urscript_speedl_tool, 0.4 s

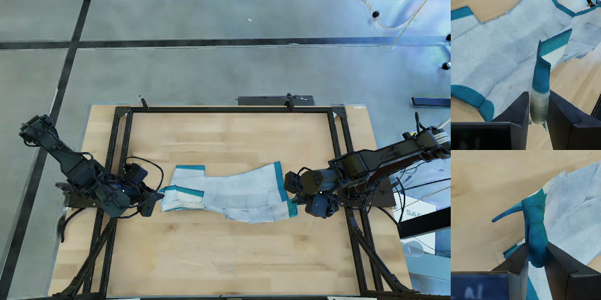R 240 882 223, -43 89 -14, -87 -37 32, 11. L -198 843 225, 72 69 9, 60 -55 -58, 12. Camera 1049, 1 91 41, 100 -1 0

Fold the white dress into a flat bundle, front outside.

speedl(in_tool([0.027, -0.023, 0.040, 0.08, -0.10, -0.10]), a=5) # right
rq_move(255) # right
speedl(in_tool([-0.050, -0.007, 0.033, -0.02, -0.08, -0.09]), a=5) # left
rq_move(255) # left
